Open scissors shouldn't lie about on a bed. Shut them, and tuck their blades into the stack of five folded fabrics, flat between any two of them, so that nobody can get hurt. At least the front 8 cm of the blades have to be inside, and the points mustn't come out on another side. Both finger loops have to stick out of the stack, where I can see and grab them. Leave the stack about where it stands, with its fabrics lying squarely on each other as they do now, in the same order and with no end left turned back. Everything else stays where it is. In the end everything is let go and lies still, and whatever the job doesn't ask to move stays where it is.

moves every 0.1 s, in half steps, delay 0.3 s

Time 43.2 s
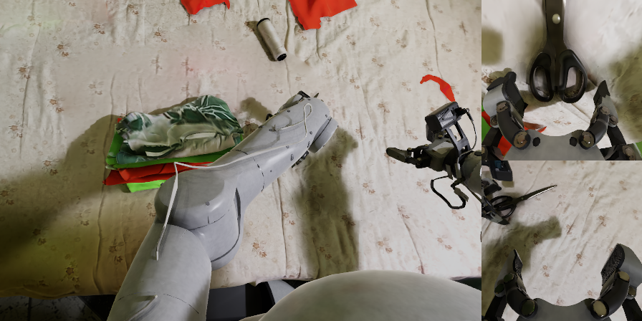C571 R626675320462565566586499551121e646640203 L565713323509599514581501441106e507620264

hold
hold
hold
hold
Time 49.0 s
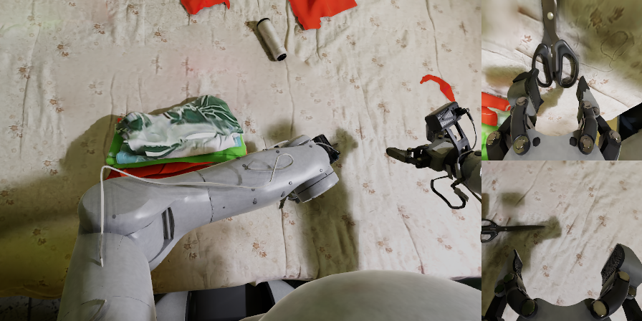C571 R626675320462565566586499551121e646640203 L563704295515598511551502414046e481625261

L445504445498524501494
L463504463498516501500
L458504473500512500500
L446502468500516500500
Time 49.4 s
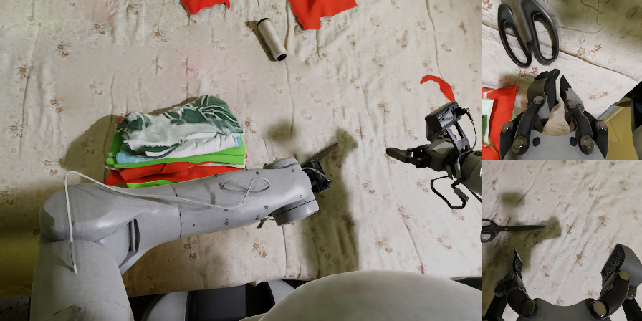C571 R626675320462565566586499551121e646640203 L555704282516598508535501406000e470625258

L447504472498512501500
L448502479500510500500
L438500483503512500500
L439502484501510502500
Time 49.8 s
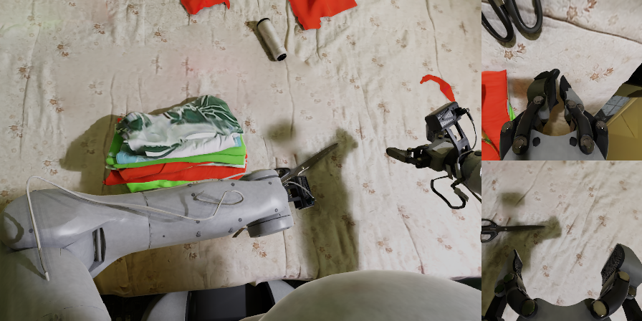C571 R626675320462565566586499551121e646640203 L545705276517598506525501403000e459622256

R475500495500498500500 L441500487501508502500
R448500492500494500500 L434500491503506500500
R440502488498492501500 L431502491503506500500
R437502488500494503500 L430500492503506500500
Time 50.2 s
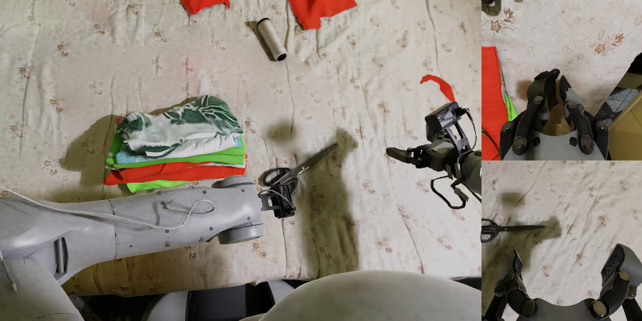C571 R625674320462565566586499551121e646640203 L534705274517598506518503402000e449618252

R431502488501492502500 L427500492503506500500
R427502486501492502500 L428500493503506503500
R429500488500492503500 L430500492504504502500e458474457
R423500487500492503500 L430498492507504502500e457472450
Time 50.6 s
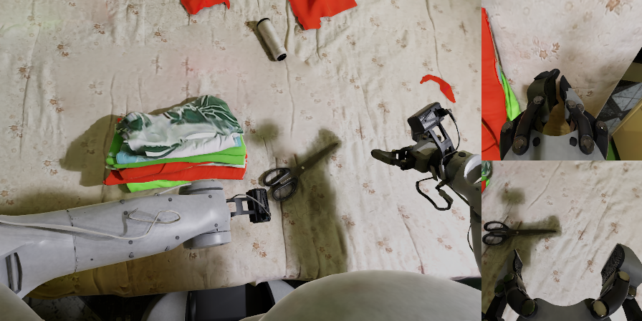C571 R614674318459564564584499555121e643641202 L520704273518598508513506401000e439612246

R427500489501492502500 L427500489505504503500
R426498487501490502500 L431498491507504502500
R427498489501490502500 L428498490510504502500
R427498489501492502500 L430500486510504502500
